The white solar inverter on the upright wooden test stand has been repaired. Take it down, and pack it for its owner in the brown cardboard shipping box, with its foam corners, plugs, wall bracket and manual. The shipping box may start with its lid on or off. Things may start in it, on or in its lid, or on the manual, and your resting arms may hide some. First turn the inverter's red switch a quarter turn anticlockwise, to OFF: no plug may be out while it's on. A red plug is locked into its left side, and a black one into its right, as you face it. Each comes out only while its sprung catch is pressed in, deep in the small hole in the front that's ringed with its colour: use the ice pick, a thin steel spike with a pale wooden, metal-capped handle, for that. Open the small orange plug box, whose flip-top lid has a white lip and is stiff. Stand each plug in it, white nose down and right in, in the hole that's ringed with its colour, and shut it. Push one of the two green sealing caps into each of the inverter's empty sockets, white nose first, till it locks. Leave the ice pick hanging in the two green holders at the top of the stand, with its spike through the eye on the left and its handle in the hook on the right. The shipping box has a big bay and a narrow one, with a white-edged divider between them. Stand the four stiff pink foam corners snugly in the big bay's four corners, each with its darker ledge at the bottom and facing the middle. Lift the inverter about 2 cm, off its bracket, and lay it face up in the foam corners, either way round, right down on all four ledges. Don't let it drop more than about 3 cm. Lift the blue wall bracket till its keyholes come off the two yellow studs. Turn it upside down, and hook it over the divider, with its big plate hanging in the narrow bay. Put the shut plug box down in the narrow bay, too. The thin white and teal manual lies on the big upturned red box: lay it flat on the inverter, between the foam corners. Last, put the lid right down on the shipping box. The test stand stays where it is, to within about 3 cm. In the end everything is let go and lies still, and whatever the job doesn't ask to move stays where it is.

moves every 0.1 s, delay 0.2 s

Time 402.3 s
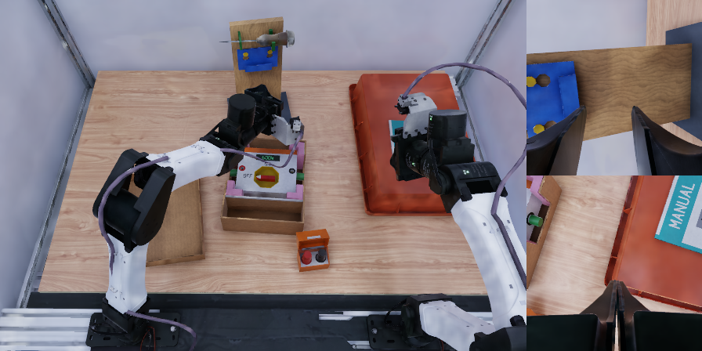C559 R570686367481564574597500525000 L504697424550522584497597476043

L491466515521495496500
L489464514516496495500
L488466515513496495500
L489470515511496495500
L490474514509496495500
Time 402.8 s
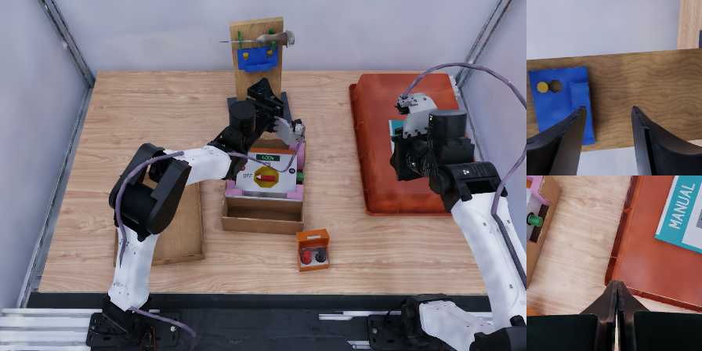C559 R570686367481564574597500525000 L504695429549509587496600492043

L491478512508497495500
L492479512508497495500
L492480509507497496500
L493480507507498496500
L494479504507498496500
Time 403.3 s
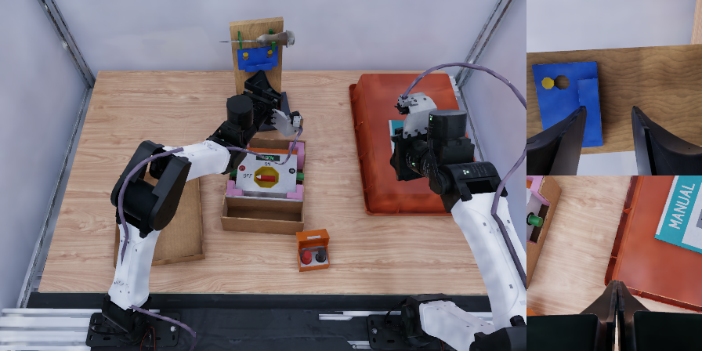C559 R570686367481564574597500525000 L502694433547507588497600494043

L495479503507498496500
L495479503507498496500
L494480503507498496500
L495481503506498496500
L495483502505498497500
L497488501504499498500
